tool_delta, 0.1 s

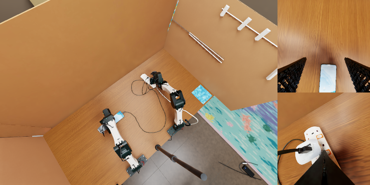R 138 1257 570, -45 72 53, 89 30 35, 0. L -289 1186 52, -41 86 -30, -69 -8 72, 96. Camera 1299, 1 95 31, 100 -1 0

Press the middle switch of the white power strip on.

R504496491500501502500 L500500500500500500501
